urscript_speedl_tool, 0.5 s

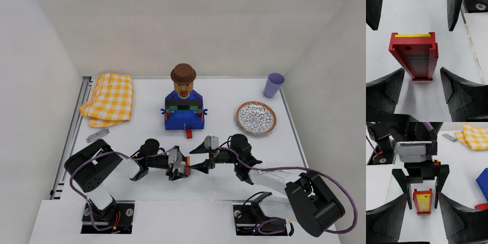R 21 793 318, -100 9 4, 4 0 100, 57. L -1 888 318, 96 27 -3, -4 1 -100, 68. Camera 935, -2 85 53, 100 2 0

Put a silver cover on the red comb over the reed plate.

speedl(in_tool([0.027, 0.027, -0.056, -0.07, 0.02, -0.26]), a=5) # right
rq_move(89) # right
speedl(in_tool([-0.002, 0.002, -0.026, -0.01, 0.00, 0.00]), a=5) # left
rq_move(74) # left
